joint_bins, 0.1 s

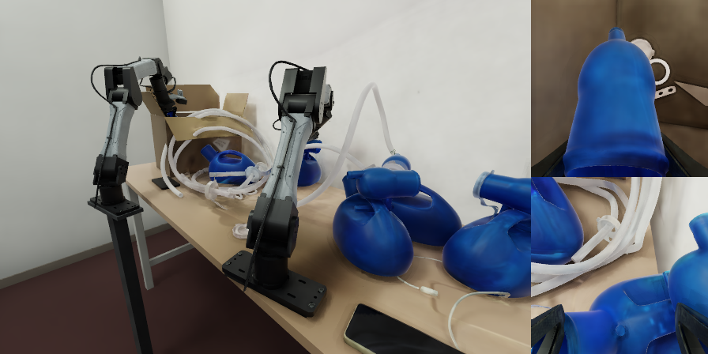R joints 14 132 125 -50 -40 -53, 518 -76 174, 25 72 -64, 96 -24 11, 82. L joints 31 120 137 -83 1 47, 405 545 254, 36 19 -92, -23 -93 -28, 53. Camera -312 -514 333, 78 54 -30, 57 -82 0

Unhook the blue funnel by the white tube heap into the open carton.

128 128 128 128 128 128 213 128 130 128 127 128 128 32
